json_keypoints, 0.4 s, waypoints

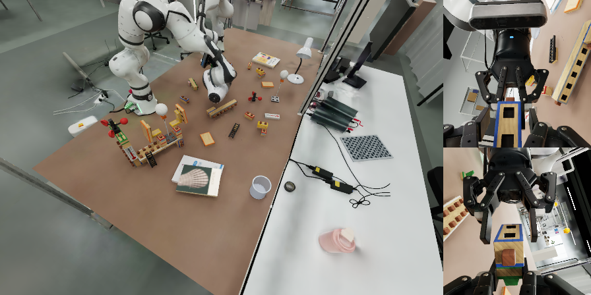R 435 -114 179, -17 98 -14, 28 19 94, 31. L 393 -117 192, 85 -50 -15, -27 -17 -95, 54. Camera 865 -1173 860, -23 55 -80, 89 46 6
{"right": {"points": [455.0, -231.3, 196.4, 428.0, -119.0, 155.0, 442.3, -109.4, 203.5]}, "left": {"points": [290.6, -56.9, 209.7, 382.7, -124.0, 156.7, 402.7, -111.0, 227.3]}}

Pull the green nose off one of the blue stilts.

{"right": {"points": [454.0, -231.5, 198.1, 431.5, -116.5, 170.2, 437.0, -112.6, 189.0]}, "left": {"points": [298.4, -62.1, 208.2, 390.3, -129.8, 155.8, 410.4, -116.1, 225.9]}}
